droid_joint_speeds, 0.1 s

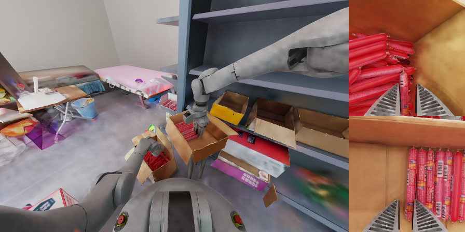R joints 66 -24 -132 -96 36 -30 57, 529 -131 487, 6 -9 -99, 91 41 2, 25. L joints 27 -4 0 -50 -57 30 36, 630 143 169, 46 -8 -88, 62 -68 39, 28. Base. Camera 38 24 987, 81 0 -58, 0 -100 0

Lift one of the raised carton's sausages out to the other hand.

[0.05, -0.06, -0.02, -0.12, 0.02, -0.04, -0.01, 0.80, 0.45, 0.00, -0.01, -0.80, -0.04, 0.12, 0.23, 0.76, 0.000, 0.000, 0.00]
